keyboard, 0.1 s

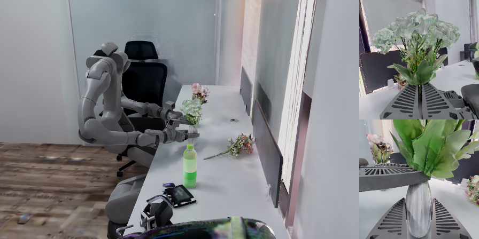R 83 739 1782, 71 21 67, 68 -1 -73, 65. L 82 665 1772, 77 2 -63, -63 14 -77, 5. Camera 809, 0 34 94, 100 0 0

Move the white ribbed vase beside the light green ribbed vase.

R> x5 L> r1 x5
